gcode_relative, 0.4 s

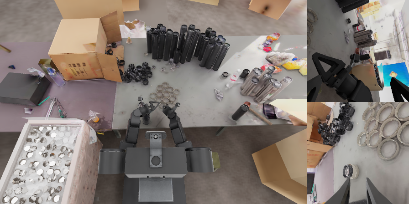R 499 -89 155, 81 37 -46, -17 -60 -78, 22. L 441 -14 293, 52 -84 -16, -21 -31 93, 99. Camera -153 15 1311, 52 -1 -85, -1 -100 0

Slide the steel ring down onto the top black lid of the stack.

T1 G91 G1 X32.0 Y-13.1 Z-50.0 A-1.6 B24.9 C-9.8 S23.0
T2 G91 G1 X0.0 Y0.0 Z0.0 A0.0 B0.0 C0.0 S99.8
